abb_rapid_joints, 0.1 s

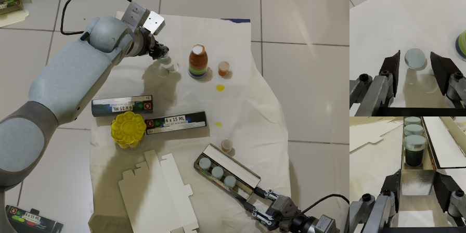R joints -10 16 -69 96 59 29 -19, 433 -180 -26, 52 79 -33, 83 -55 -1, 36. L joints -35 -79 94 -37 -107 35 15, 807 59 66, 48 -32 -81, -56 -83 0, 37. Camera 125 -22 1113, 41 3 -91, 7 -100 0
T_ROB_R: MoveAbsJ [-9.7,16.4,-68.8,95.5,59.1,28.8,-18.8], vmax, fine, tool0;
T_ROB_R: g_MoveTo 36.2;
T_ROB_L: MoveAbsJ [-35.0,-79.1,94.5,-36.9,-107.1,34.9,15.4], vmax, fine, tool0;
T_ROB_L: g_MoveTo 36.6;

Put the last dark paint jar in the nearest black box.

T_ROB_R: g_MoveTo 32.6;
T_ROB_L: MoveAbsJ [-35.7,-79.9,97.1,-36.5,-109.3,34.2,16.0], vmax, fine, tool0;
T_ROB_L: g_MoveTo 35.4;
